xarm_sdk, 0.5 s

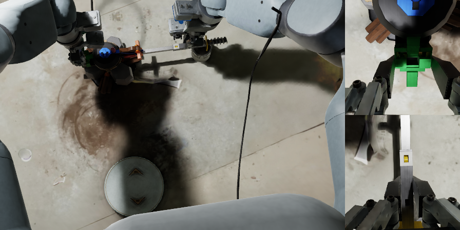R 550 -81 90, 0 24 -97, 100 0 0, 15. L 548 220 106, 0 0 -100, -100 -1 0, 42. Camera 117 19 1204, 20 -3 -98, -14 -99 0
right.set_servo_cartesian([550.1, -80.7, 90.1, -179.9, -14.1, 90.1])
right.set_gripper_position(126)
left.set_servo_cartesian([547.7, 219.6, 105.8, 180.0, 0.1, -89.2])
left.set_gripper_position(353)

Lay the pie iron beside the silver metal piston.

right.set_servo_cartesian([553.2, -81.5, 75.5, -179.9, -13.5, 90.4])
right.set_gripper_position(66)
left.set_servo_cartesian([549.3, 219.9, 89.6, 180.1, 0.0, -89.4])
left.set_gripper_position(0)
